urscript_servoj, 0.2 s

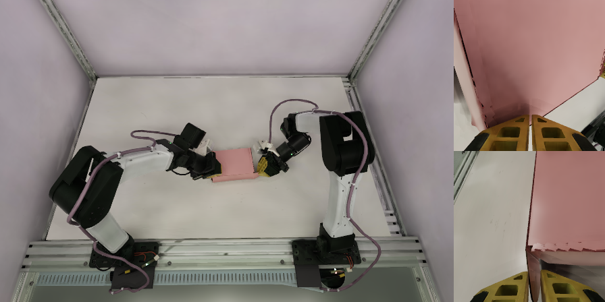R joints 10 123 73 -66 -51 -93, 264 -126 32, -41 72 -56, 89 19 -41, 7. L joints -35 98 52 -17 30 -46, 253 21 52, 3 -64 -77, 4 -77 64, 0. Camera -112 -3 852, 49 -1 -87, -1 -100 0
servoj([0.1757, 2.1444, 1.2804, -1.1543, -0.8935, -1.6200]) # right
rq_move(237) # right
servoj([-0.6165, 1.7112, 0.9101, -0.2945, 0.5273, -0.8050]) # left
rq_move(255) # left

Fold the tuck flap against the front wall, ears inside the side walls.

servoj([0.1511, 2.2333, 1.3205, -1.2876, -0.9523, -1.5210]) # right
rq_move(240) # right
